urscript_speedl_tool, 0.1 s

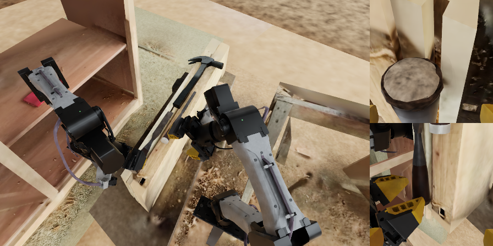R -10 543 345, -67 72 18, 66 69 -30, 70. L -170 625 333, 36 92 16, -87 27 40, 70. Camera 831, 0 79 61, 100 0 0

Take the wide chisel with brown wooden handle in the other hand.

speedl(in_tool([-0.003, -0.006, -0.002, 0.02, -0.01, -0.05]), a=5) # right
rq_move(66) # right
speedl(in_tool([-0.037, 0.033, -0.145, 0.14, -0.04, -0.05]), a=5) # left
rq_move(64) # left
